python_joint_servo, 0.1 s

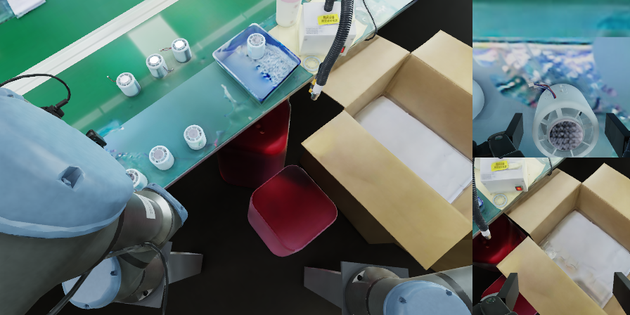R joints -73 -55 -111 -76 82 14, 379 -369 425, 48 -1 -88, 0 -100 1, 87. L joints -33 -81 -145 -45 90 12, 277 491 44, 0 0 -100, 70 -71 0, 78. Camera 69 2 763, 33 9 -94, 11 -99 -6
right.servo_j([-1.279, -0.956, -1.939, -1.334, 1.425, 0.247])
right.gripper.move(0.087)
left.servo_j([-0.571, -1.411, -2.525, -0.779, 1.573, 0.211])
left.gripper.move(0.078)

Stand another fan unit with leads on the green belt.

left.servo_j([-0.572, -1.409, -2.526, -0.780, 1.574, 0.210])
left.gripper.move(0.073)
